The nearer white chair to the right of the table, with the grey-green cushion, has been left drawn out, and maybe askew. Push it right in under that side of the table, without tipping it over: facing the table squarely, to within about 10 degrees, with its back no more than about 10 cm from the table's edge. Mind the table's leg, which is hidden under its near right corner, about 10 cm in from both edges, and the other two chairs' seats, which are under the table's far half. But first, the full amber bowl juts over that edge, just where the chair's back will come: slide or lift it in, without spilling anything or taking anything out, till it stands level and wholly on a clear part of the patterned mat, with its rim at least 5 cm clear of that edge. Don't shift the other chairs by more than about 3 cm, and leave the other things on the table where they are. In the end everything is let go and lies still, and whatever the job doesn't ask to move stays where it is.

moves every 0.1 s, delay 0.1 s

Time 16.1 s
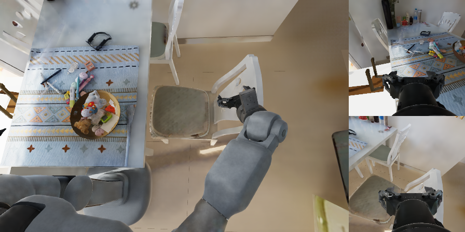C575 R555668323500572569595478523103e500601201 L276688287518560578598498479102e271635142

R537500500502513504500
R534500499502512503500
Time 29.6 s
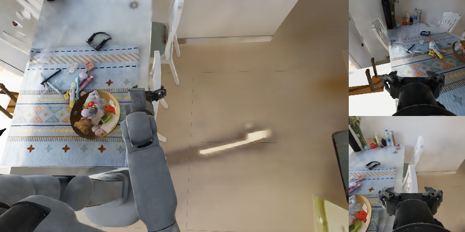C575 R464661328496566575600504501103e495608184 L276688287518560578598498479102e271635142

R499498497
hold
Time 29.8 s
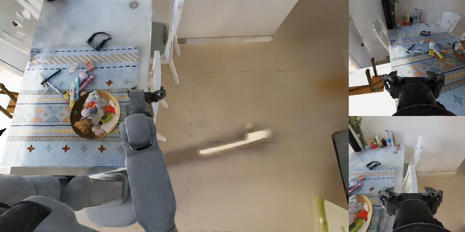C575 R464661327496566575600504501103e495608183 L276688287518560578598498479102e271635142

hold
hold
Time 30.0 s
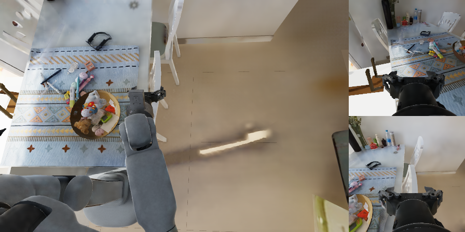C575 R464661327496566575600504501103e495608183 L276688287518560578598498479102e271635142

hold
hold
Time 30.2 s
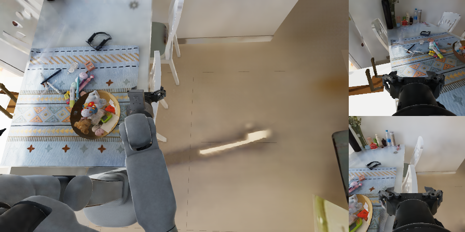C575 R464661327496566575600504501103e495608183 L276688287518560578598498479102e271635142

hold
hold
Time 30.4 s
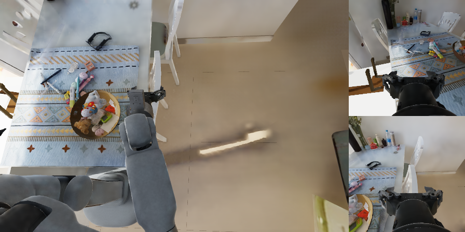C575 R464661327496566575600504501103e495608183 L276688287518560578598498479102e271635142

hold
hold
